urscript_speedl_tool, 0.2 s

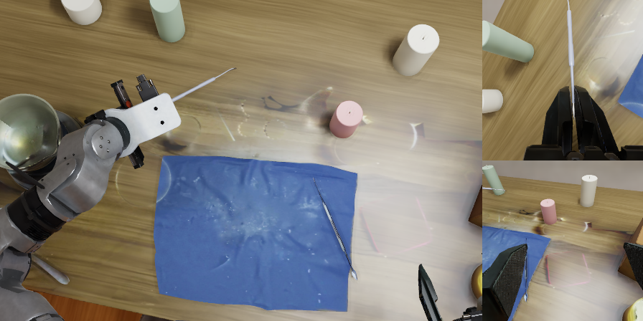R 278 792 54, -19 29 94, 98 6 18, 82. L -129 846 287, 34 76 56, 41 42 -81, 2. Camera 973, 0 97 24, 100 0 0

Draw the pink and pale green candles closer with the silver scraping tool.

speedl(in_tool([0.000, 0.000, 0.000, 0.00, 0.00, 0.00]), a=5) # right
rq_move(0) # right
speedl(in_tool([-0.041, -0.039, -0.021, 0.07, -0.08, -0.12]), a=5) # left
rq_move(255) # left
